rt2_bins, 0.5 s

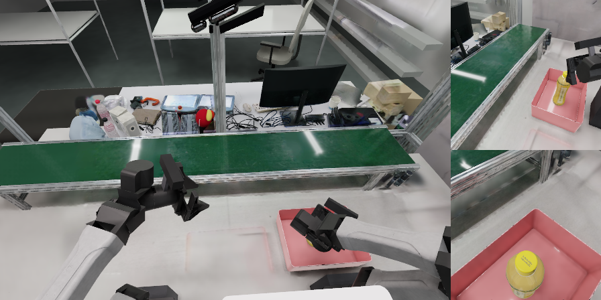R 200 -294 237, 54 -58 -61, -71 -70 3, 74. L 244 136 455, 39 -84 -36, -90 -43 1, 74. Camera -76 74 1013, 67 -3 -75, -6 -100 -1

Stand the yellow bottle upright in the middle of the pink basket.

0 129 129 128 129 126 127 0 128 128 128 128 128 128 0
